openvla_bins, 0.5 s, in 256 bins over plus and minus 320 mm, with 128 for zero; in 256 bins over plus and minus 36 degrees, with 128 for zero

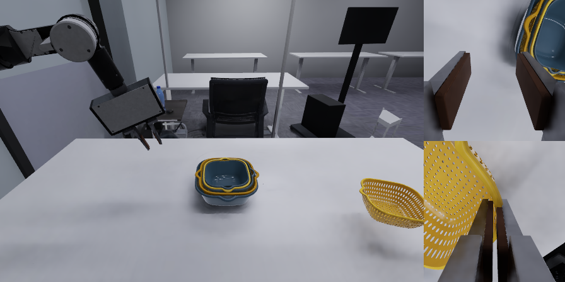R 515 179 468, -26 73 63, 44 67 -60, 2. L -165 4 564, 26 71 66, 91 -41 8, 30. Base. Camera 537, -1 -87 -49

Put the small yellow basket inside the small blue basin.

118 117 126 128 128 128 0 128 128 128 128 128 128 103 128 128 129
